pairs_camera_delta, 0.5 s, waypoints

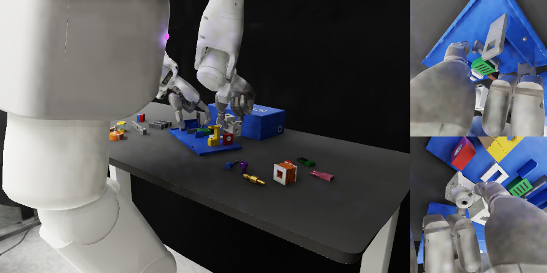R 84 -33 1081, -7 96 27, -89 7 -46, 28, tips -42 -81 195, -40 -118 196, -19 -80 97, 0 -82 92, 20 -87 81. L -42 -44 1167, 8 99 14, 90 -13 41, 71, tips -52 62 200, -52 144 200, -17 78 100, 1 80 93, 21 82 84. Camera 347, 0 -95 -30

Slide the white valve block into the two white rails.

R: position x=+0 y=+0 z=+0 grip=-28 thumb thumb_x=+0 thumb_y=+0 thumb_z=+0 | L: position x=+1 y=+13 z=+2 rotation rx=+0.0 ry=+0.1 rz=+0.0 grip=+2 thumb thumb_x=+0 thumb_y=+0 thumb_z=+0 index index_x=+0 index_y=+0 index_z=+0
